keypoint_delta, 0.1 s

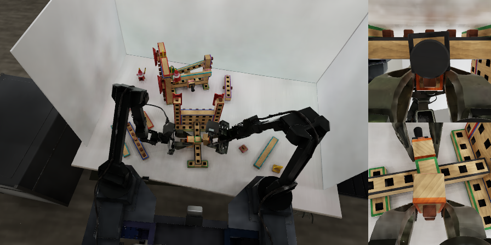R 124 930 433, -55 82 15, 20 -4 98, 31. L 35 935 440, 97 24 -2, 2 0 100, 31. Camera 996, 1 87 50, 100 -1 0

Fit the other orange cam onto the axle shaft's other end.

R497502504505498531493500470 L505499499500500464500500526
